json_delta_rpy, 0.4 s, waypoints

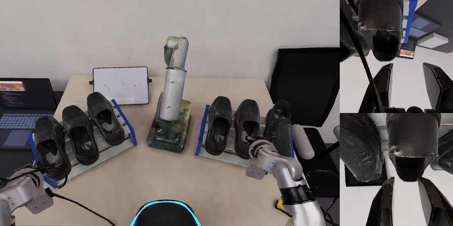R 339 -312 242, 68 -27 -68, 32 94 -6, 25. L 237 384 264, 60 43 -68, -55 84 5, 35. Camera 1 3 837, 61 -3 -79, -2 -100 2

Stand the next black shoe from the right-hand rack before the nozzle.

{"right": {"position": {"x": -2.5, "y": -16.5, "z": -4.2}, "rotation": {"roll": 0.5, "pitch": 0.6, "yaw": 1.7}, "grip": 0.30}, "left": {"position": {"x": 0.0, "y": -0.1, "z": 0.1}}}
